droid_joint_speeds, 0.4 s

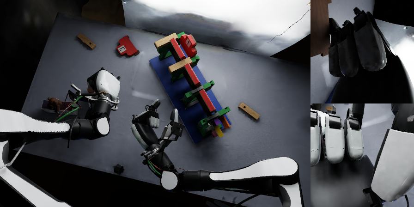R joints -37 -97 42 -116 -58 -67, 367 63 163, 83 -37 -43, -28 -93 25, 48, tips 43 110 73, 47 36 79, 26 78 11, 41 75 -2, 54 74 -18. L joints 53 -54 46 108 57 -32, 390 330 56, -3 12 -99, 99 -10 -4, 65, tips 36 -115 78, 38 -25 82, 23 -72 15, 36 -75 1, 52 -72 -12. Camera 174 47 985, 24 6 -97, 25 -97 0

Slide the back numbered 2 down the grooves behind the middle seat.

[-0.08, -0.01, 0.01, -0.03, 0.02, -0.33, 0.41, 0.000, 0.002, 0.000, 0.000, -0.003, 0.001, 0.000, 0.000, 0.000, 0.000, 0.000, 0.000, 0.000, 0.000, 0.000, -0.46, 0.03, -0.11, -0.39, -0.22, 0.40, 0.77, 0.000, 0.000, 0.000, 0.000, 0.000, 0.000, 0.000, 0.000, 0.000, 0.000, 0.000, 0.000, 0.000, 0.000, 0.000]
